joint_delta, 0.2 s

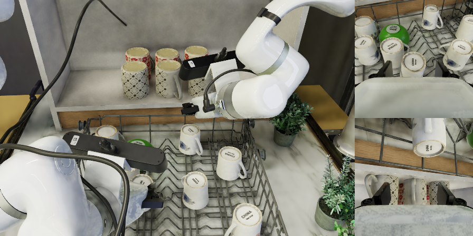R joints 19 5 -45 -68 62 134, 44 -73 147, 77 29 -57, -36 93 0, 72. L joints -46 28 -74 49 82 -140, -187 93 109, 77 -28 -58, -34 -94 0, 72. Camera -619 48 601, 80 -8 -59, -9 -100 1

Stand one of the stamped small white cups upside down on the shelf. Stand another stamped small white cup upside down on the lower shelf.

R567598441506554567499 L500500500500500500499
